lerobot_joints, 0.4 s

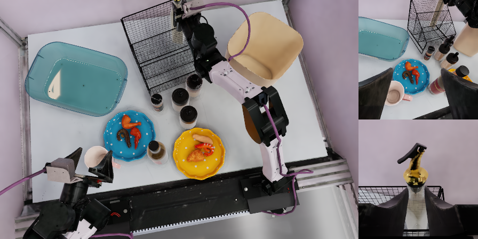R joints 23 127 96 39 10 -3, 617 -77 273, 96 21 16, 22 -98 1, 27. L joints -44 17 46 -39 -25 -15, 171 230 306, 94 -32 -13, -29 -94 19, 86. Camera 25 17 1046, 26 -4 -97, -17 -99 -1
{"right_j1.pos": 22.8, "right_j2.pos": 126.5, "right_j3.pos": 95.9, "right_j4.pos": 38.8, "right_j5.pos": 10.4, "right_j6.pos": -2.5, "right_grip.pos": 31, "left_j1.pos": -44.0, "left_j2.pos": 17.5, "left_j3.pos": 46.2, "left_j4.pos": -38.6, "left_j5.pos": -25.3, "left_j6.pos": -15.4, "left_grip.pos": 100}

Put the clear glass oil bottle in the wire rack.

{"right_j1.pos": 22.7, "right_j2.pos": 129.1, "right_j3.pos": 96.4, "right_j4.pos": 40.9, "right_j5.pos": 10.9, "right_j6.pos": -2.4, "right_grip.pos": 0, "left_j1.pos": -44.0, "left_j2.pos": 17.5, "left_j3.pos": 46.2, "left_j4.pos": -38.6, "left_j5.pos": -25.3, "left_j6.pos": -15.4, "left_grip.pos": 100}
